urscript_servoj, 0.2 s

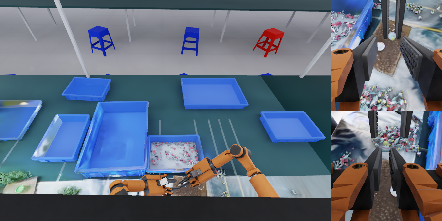R joints 117 -77 -112 -63 63 89 -97, 312 -101 129, -20 64 -74, 95 30 0, 10. L joints -79 -89 148 -98 -6 46 21, 304 -61 141, 23 -70 -67, -95 -31 0, 30. Torso joints 160. Base. Camera 52 -2 971, 67 -1 -74, 1 -100 2
servoj([2.0353, -1.3432, -1.9536, -1.1068, 1.0927, 1.5551, -1.6887]) # right
rq_move(220) # right
servoj([-1.3762, -1.5546, 2.5847, -1.7111, -0.1042, 0.7948, 0.3613]) # left
rq_move(148) # left
set_torso([0.160])
set_base([0.000, 0.000, 0.0000])

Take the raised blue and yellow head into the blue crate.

servoj([2.0352, -1.3479, -1.9549, -1.1155, 1.0893, 1.5567, -1.6788]) # right
rq_move(255) # right
servoj([-1.3684, -1.5633, 2.5810, -1.7124, -0.1075, 0.7989, 0.3637]) # left
rq_move(151) # left
set_base([0.000, 0.000, 0.0001])
